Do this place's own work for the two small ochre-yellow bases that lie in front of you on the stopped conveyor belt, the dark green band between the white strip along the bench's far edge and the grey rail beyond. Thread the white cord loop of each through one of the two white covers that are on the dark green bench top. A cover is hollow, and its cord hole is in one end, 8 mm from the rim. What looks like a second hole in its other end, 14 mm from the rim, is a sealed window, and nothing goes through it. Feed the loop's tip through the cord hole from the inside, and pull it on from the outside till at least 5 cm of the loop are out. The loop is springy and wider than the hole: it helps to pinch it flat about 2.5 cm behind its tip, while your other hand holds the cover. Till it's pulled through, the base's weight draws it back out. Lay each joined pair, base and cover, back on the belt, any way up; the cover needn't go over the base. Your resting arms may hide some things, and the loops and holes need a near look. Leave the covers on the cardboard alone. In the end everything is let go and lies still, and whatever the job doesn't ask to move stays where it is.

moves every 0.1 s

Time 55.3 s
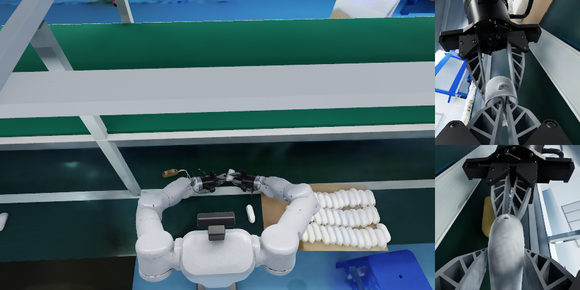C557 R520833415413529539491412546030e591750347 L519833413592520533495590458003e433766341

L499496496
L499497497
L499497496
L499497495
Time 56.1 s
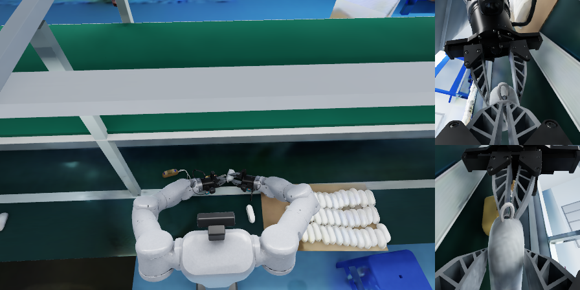C557 R520833415413529539491412546030e591750347 L519831411592520534496591458003e429765340

hold
L499500500500500500514
L499500500500500500509
L499500500500500500506
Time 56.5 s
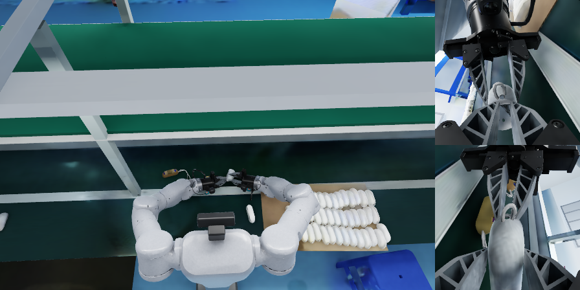C557 R520833415413529539491411546030e591750347 L519831411592520534495591458010e429765340

hold
hold
hold
L494498497
L488496494
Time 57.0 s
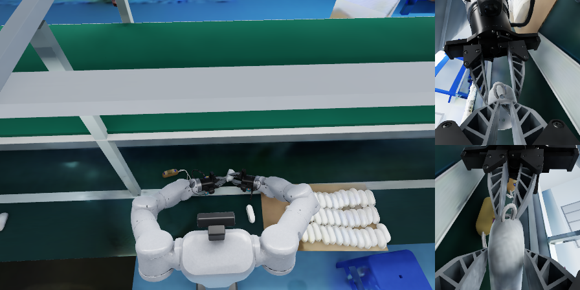C557 R520833415413529539491412546030e591750347 L518831410592520533496590458010e427765339

L492493491500500500518
L499492488500499500517
L506493491500500500510
L506498497
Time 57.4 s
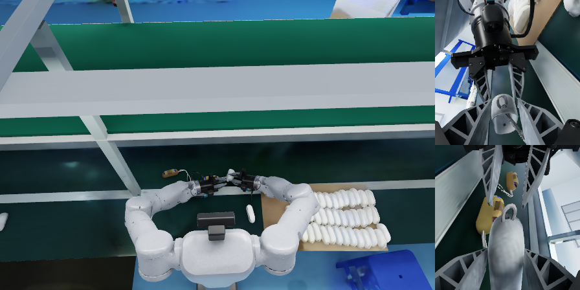C557 R520833415413529539491411546030e591750347 L517829406592520533496590458027e422763337

L505499501
L507499500
L507499499
L506499501
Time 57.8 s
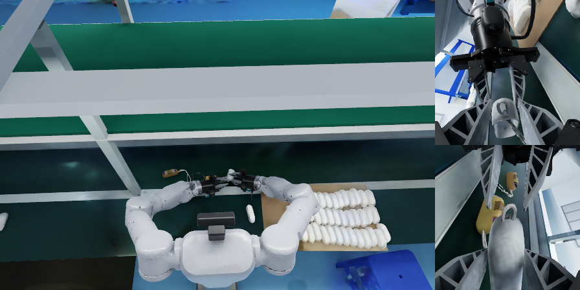C557 R520833415413529539491411546030e591750347 L519828406592520533495590458027e423763338

L505500502
L503501502500499500474
L501501502500499500474
L501501502500500500486
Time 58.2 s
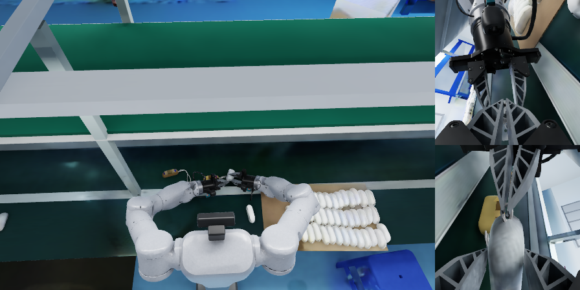C557 R520833415413529539491412546030e591750347 L520828406592520533495590458002e423763338

hold
hold
hold
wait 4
L499498496
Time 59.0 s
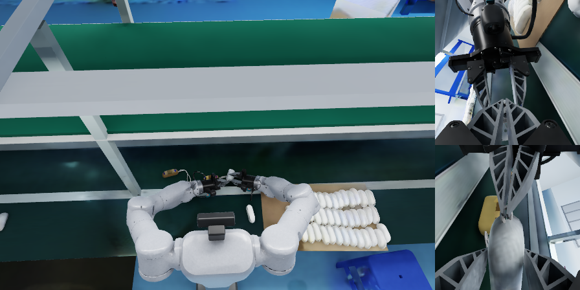C557 R520833415413529539491412546030e591750347 L521828406592520534495591458002e423763338

L498495491
L497495488
L497495488
L496497488
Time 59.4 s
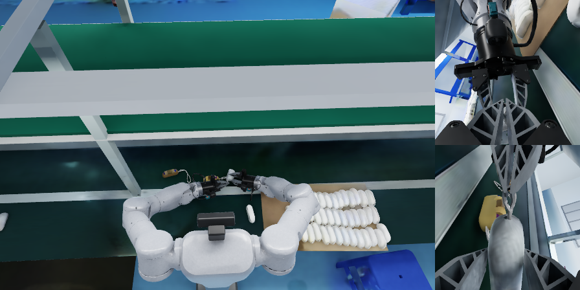C557 R520833415413529539491412546030e591750347 L520826403592520534496591458002e419762336

L496497488
L496497487
L495497487
L496498488
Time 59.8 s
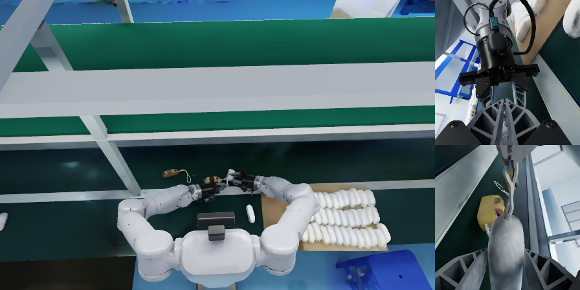C557 R520833415413529539491412546030e591750347 L519824399592520534496591458002e416761334

L496499490
L497499491
L497501494
L498501494
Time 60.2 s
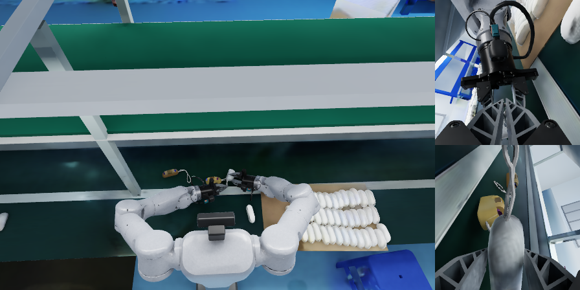C557 R520833415413529539491412546030e591750347 L518823396592520534496591458002e413760333

L498500493
L498500492
L497500492
L497501494
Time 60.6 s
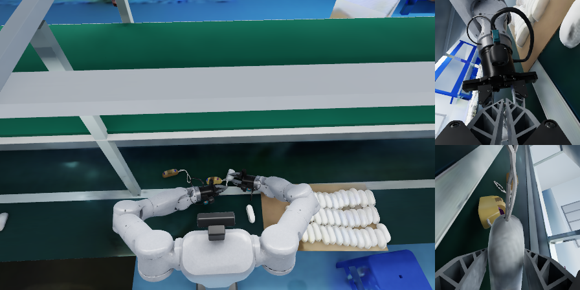C557 R520833415413529539491412546030e591750347 L518822394592520534496591458002e412759332

L498503497
L499503498
L499503498
L499502497
L499502497
L499502498
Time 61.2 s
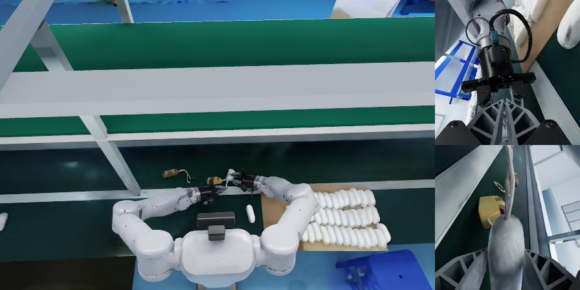C557 R520833415413529539491412546030e591750347 L518822394592520534496591458002e412759332

hold
hold
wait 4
R499502505502499493490 L499504505500501505499
R499505510504498487490 L497507510500502510499
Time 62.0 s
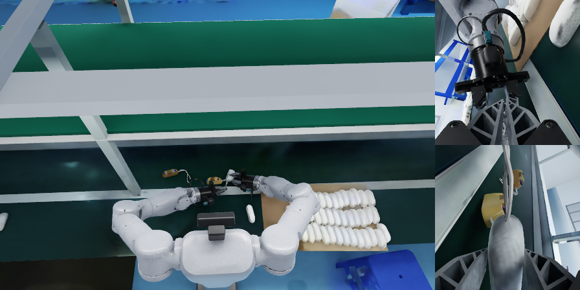C557 R520835416415535539484412544030e591749347 L517825394591526532490590457002e412759333

R499499511504498491490 L498501512501501507499
R498500510504497490490 L500501512501501507499
R498504511504496486490 L499506512500502510499
R496499510503497490490 L500501511501501507499
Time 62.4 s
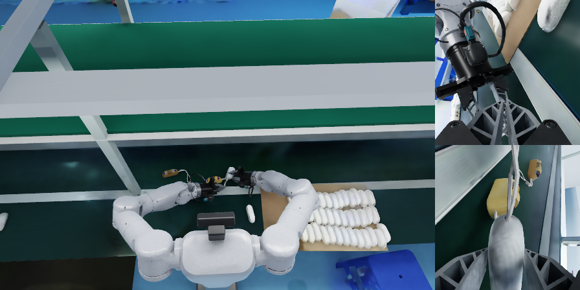C557 R520836420420546538468413539030e590745350 L516827398588537530478588457002e413756336

R496499510503497490490 L500502512502501508499
R498503511503495487490 L500506511501502511499
R497499510503496491490 L501501511501502507499
R497499512504496490490 L501501511501502507499
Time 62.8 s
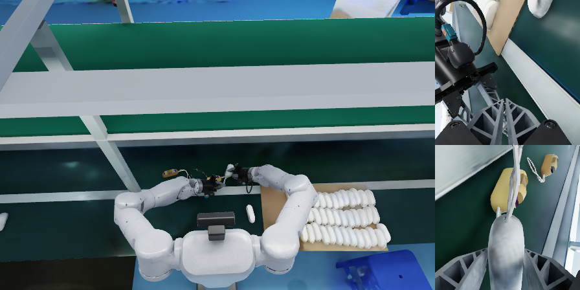C557 R520837424426557536454418534030e587742353 L515830401583548528466584458002e414753339

R498504511503495486490 L500506512500502510499
R496500510503496491490 L502501511501501507499
R497500512503495490490 L502501512502502507499
R500504513502494486490 L501505512501502511499
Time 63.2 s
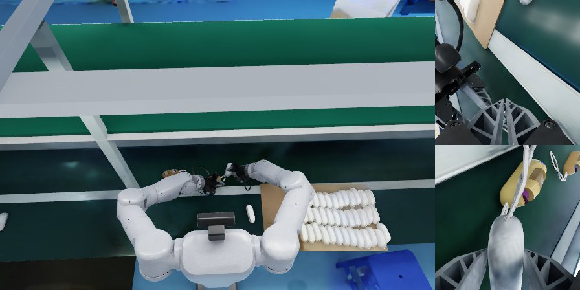C557 R520839427434568533438426528030e583739356 L514833405577559526454579459002e417752342

R497499512503495491490 L502501511501502508499
R497500511503495491490 L503501510502502507499e509500506
R500506511502494486490 L501506512501502510499e512500507
R497501510502495490490 L504502510501501506499
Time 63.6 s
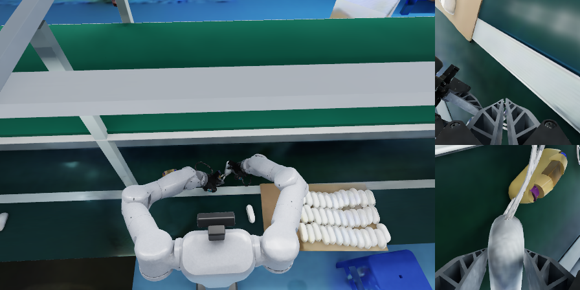C557 R519841431443576531426436520030e577738359 L514835408569568524443572461002e421751345

R496502509501494491490 L504502510502502507499
R500508509501492487490 L501507511502502510499
R497505509501494490490 L504503509502502507499
R497507505501496494490 L503506506502502508499
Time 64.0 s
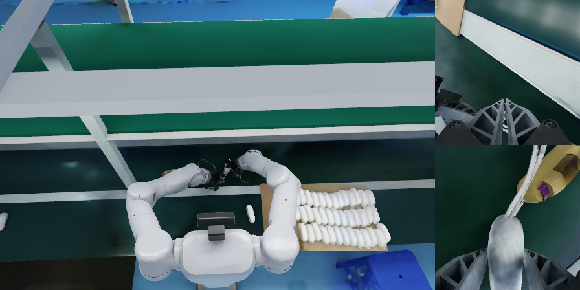C557 R519843434452583528416447513030e570738361 L514838411561575524434566464002e426750348

R499512504501497495490 L500511506502502511499
R499510501500498496490 L503506504501502507499
R499506500 L502502503501502503499
R500504500 L500502503
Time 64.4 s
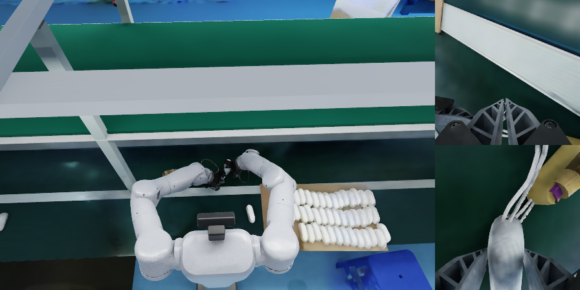C557 R519846435455585527414450511030e566741361 L514842412555580523427560466002e430750350

R500503499500500500517 L501501502500501501527
R500502499500500500517 L502499501500501500527
R500501500500500500512 L502498501500501500519
L502498502
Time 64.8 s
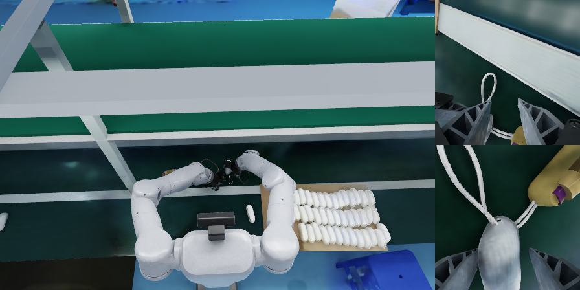C557 R519847435455585527414450512045e566741361 L513842412555581522426559467028e430750350

L502497502
L502497501
L502498500
R501497499500500500505 L498494499
